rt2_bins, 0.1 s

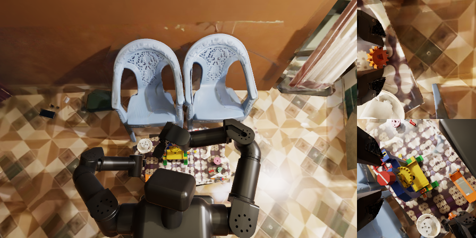R 391 21 337, 13 -7 -99, 48 88 0, 46. L 338 264 21, 23 11 -97, 97 -4 22, 41. Camera 35 -27 1405, 43 2 -90, 2 -100 -1

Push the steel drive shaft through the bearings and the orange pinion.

0 119 118 128 129 129 120 114 128 126 134 128 128 128 255
